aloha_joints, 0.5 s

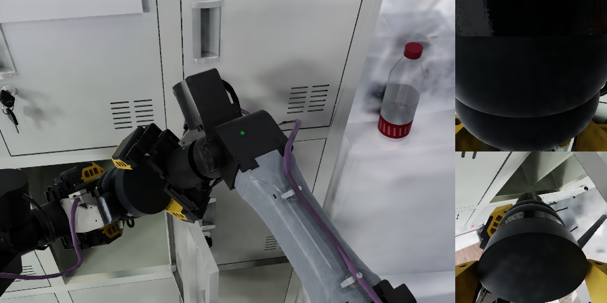R joints 21 71 82 -64 -26 59, 251 -58 513, 35 60 -72, -35 -63 -69, 92. L joints -25 65 36 9 29 52, 292 9 435, 55 -78 -29, -72 -26 -64, 73. Camera -230 -77 1112, 66 -13 -74, -16 -99 3
[-0.433, 1.128, 0.629, 0.160, 0.500, 0.912, 0.79, 0.362, 1.232, 1.427, -1.118, -0.448, 1.030, 0.99]

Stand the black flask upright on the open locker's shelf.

[-0.432, 1.123, 0.628, 0.161, 0.506, 0.913, 0.35, 0.293, 1.235, 1.541, -1.280, -0.481, 0.965, 1.00]
